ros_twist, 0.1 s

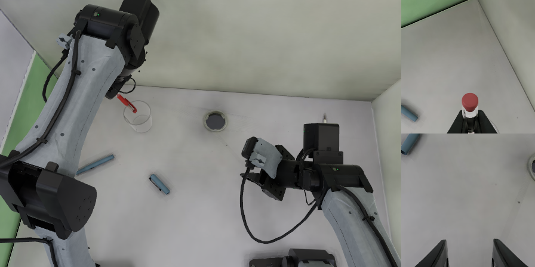R 227 -140 107, 31 64 -71, 89 -45 -1, 33. L 423 170 212, 29 48 -83, 85 -52 -1, 8. Camera 63 -19 765, 37 -2 -93, -7 -100 0

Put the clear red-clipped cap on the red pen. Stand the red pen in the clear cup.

right_twist: {linear: {x: 0.000, y: 0.000, z: 0.000}, angular: {x: 0.00, y: 0.00, z: 0.00}}
right_gripper: {position: 0.034}
left_twist: {linear: {x: 0.012, y: -0.005, z: -0.032}, angular: {x: 0.11, y: -0.09, z: 0.01}}
left_gripper: {position: 0.000}
